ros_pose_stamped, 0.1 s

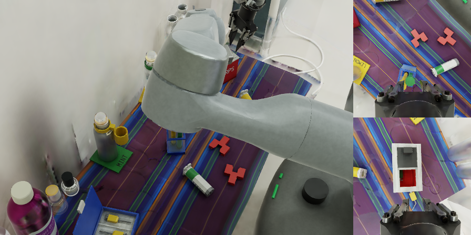R 473 -355 89, 18 3 -98, 88 -45 15, 28. L 457 18 153, 12 0 -99, -71 70 -8, 35. Camera 141 676 1068, 29 -55 -78, -89 -46 0
right_pose: {position: {x: 0.4730, y: -0.3549, z: 0.0888}, orientation: {x: 0.849, y: 0.521, z: 0.084, w: 0.036}}
right_gripper: {position: 0.0284}
left_pose: {position: {x: 0.4568, y: 0.0183, z: 0.1529}, orientation: {x: -0.386, y: 0.921, z: -0.023, w: 0.054}}
left_gripper: {position: 0.0350}

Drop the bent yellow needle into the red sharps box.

right_pose: {position: {x: 0.4749, y: -0.3606, z: 0.0770}, orientation: {x: 0.824, y: 0.562, z: 0.058, w: 0.036}}
right_gripper: {position: 0.0287}
left_pose: {position: {x: 0.4570, y: 0.0183, z: 0.1528}, orientation: {x: -0.386, y: 0.921, z: -0.023, w: 0.054}}
left_gripper: {position: 0.0353}
